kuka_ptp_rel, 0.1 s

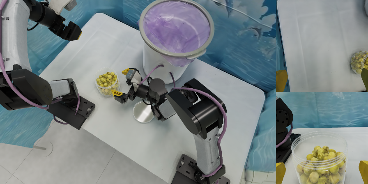R joints 61 126 44 79 -34 -1, 155 155 99, -8 100 -4, 100 8 -2, 94. L joints 39 60 72 -80 23 44, 198 386 258, 52 -10 -85, -18 -98 1, 94. Camera -99 -69 758, 35 18 -92, 49 -87 1

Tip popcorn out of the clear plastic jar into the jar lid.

R: PTP_REL {A1 0.08, A2 0.09, A3 0.20, A4 -0.04, A5 0.08, A6 0.01}
R: GRIP(94.4)
L: GRIP(94.4)
